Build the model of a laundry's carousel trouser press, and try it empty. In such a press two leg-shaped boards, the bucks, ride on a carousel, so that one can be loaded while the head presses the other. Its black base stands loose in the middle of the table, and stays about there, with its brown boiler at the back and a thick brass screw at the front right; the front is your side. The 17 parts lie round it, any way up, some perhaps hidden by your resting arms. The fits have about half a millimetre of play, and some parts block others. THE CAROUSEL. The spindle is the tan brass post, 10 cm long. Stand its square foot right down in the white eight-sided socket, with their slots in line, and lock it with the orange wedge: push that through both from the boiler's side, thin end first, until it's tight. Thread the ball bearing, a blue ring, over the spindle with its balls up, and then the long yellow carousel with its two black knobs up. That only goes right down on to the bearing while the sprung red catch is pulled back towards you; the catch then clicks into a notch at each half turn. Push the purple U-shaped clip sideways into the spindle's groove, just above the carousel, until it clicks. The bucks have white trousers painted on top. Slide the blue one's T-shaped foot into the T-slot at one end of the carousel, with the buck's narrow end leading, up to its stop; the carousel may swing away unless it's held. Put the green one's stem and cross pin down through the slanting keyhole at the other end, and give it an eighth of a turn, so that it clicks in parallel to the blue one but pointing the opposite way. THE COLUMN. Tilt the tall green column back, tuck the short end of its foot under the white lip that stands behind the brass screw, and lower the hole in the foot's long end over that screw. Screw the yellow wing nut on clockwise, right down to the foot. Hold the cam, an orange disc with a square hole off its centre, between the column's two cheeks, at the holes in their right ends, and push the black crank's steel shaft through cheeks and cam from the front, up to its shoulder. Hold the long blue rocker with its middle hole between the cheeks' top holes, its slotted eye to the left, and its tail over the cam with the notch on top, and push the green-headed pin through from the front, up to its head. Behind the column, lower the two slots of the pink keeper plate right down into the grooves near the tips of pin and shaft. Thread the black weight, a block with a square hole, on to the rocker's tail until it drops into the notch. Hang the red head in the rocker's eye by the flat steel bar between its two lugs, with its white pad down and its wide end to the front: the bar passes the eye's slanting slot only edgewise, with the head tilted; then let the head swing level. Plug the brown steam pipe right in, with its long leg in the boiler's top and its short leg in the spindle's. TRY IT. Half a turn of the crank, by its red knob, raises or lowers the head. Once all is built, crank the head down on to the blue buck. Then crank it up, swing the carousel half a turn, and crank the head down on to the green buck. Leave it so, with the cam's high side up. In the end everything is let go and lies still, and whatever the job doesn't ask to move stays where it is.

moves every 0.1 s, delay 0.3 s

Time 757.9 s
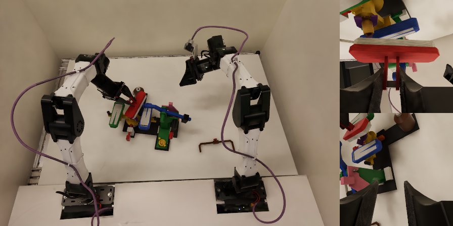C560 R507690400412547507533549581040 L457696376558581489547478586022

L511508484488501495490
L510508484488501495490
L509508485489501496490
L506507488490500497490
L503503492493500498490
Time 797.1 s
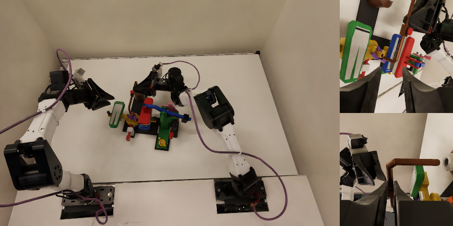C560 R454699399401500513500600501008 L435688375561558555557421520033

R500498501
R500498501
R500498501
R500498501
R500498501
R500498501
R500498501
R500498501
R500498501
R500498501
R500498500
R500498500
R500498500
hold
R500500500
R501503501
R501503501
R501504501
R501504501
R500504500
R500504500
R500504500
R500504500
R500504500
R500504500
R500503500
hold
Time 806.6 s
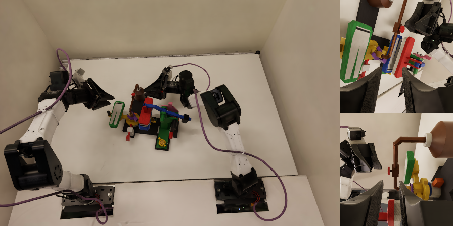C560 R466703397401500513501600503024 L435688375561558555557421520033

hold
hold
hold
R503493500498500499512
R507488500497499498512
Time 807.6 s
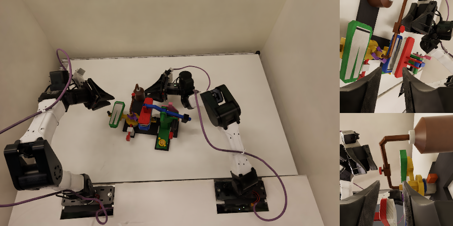C560 R468707398401508514507599491036 L435688375561558555557421520033

R531453459506515466500
R535466449507518461500
R537476444508519458500
R537490442508520457500
R540501444508522457500
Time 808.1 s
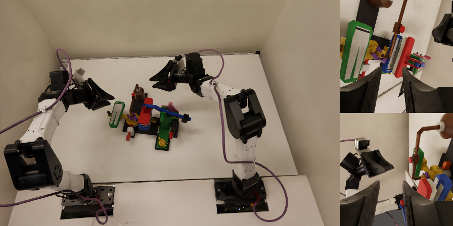C560 R478679394410530532531595496036 L435688375561558555557421520033

R542514448508524458500
R544521450509525459500
R541533450509524462500
R539541450508523465500
R535550453507522469500
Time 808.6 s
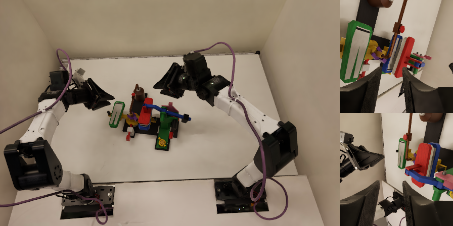C560 R486668371438556555566575498036 L435688375561558555557421520033

R532554457507521472500
R527558462507519476500
R523560465507516479500
R517558472507511482500
R512558477507508484500
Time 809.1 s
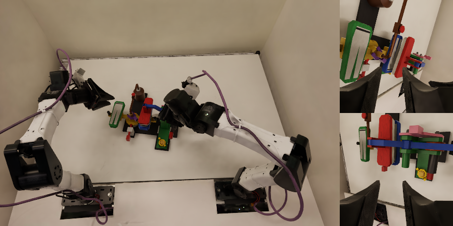C560 R491684349469568567588548492036 L435688375561558555557421520033

R513554488505506485500
R514549495505505487500
R516535504505505491500
R517526508505505493500
R514515507504504495500
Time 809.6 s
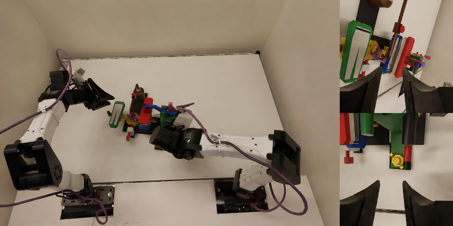C560 R493705337486571569595529489036 L435688375561558555557421520033

R512509506504504496500
R511507505504503497500
R512506505504503496500
R512506505504503496500
R513506504504503496500
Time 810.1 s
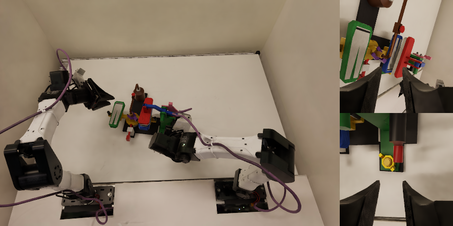C560 R494710338489571569596526488036 L435688375561558555557421520033

R511506504503502496500
R508503503502502498500
R503500502
hold
hold
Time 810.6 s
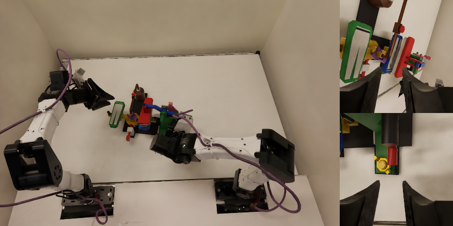C560 R497712339492570571596524487036 L435688375561558555557421520033

hold
hold
R500503504
R500507508
R499512514501500500500
R497514515
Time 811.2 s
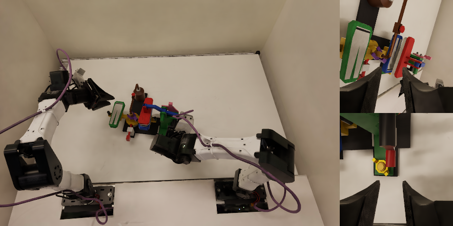C560 R497712339493569572596524486036 L435688375561558555557421520033

R495515513500497498500
R494511510500496499500
R494508507500496499500
R494508505499496499500
R494509505498496499500
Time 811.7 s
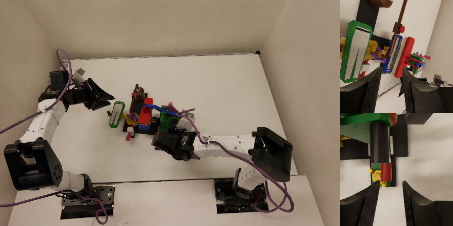C560 R498716345496567574595525483036 L435688375561558555557421520033

R495510505498496499500
R495508502498496499500
R495508501498495499500
R494509500497495499500
R495508500497495499500
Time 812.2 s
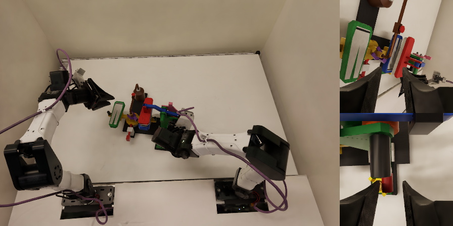C560 R498718348496566575595525483036 L435688375561558555557421520033

R495507498497496499500
R495506496497495499500
R495505496497495499500
R495505495497495499500
R496505495497496499500
